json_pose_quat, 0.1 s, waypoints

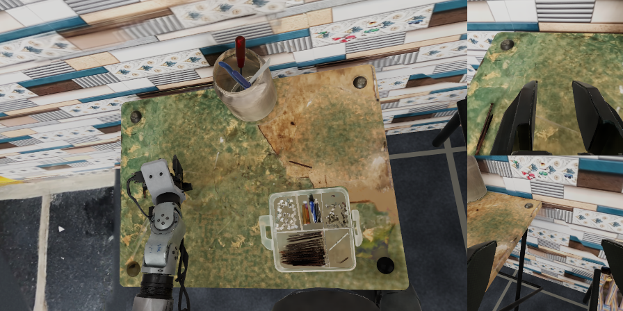R 243 -274 192, 87 40 -28, 40 -92 -6, 82. L 353 339 104, 88 21 -43, 17 -98 -12, 29. Camera 147 -5 870, 25 24 -94, -2 -97 -25
{"right": {"position": [0.243, -0.274, 0.192], "rotation": [0.143, -0.788, -0.146, -0.581], "gripper": 0.082}, "left": {"position": [0.353, 0.339, 0.104], "rotation": [0.100, -0.845, -0.042, -0.525], "gripper": 0.029}}

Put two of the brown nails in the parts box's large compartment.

{"right": {"rotation": [0.143, -0.788, -0.147, -0.581]}, "left": {"position": [0.333, 0.382, 0.085], "rotation": [0.108, -0.857, -0.057, -0.501], "gripper": 0.028}}
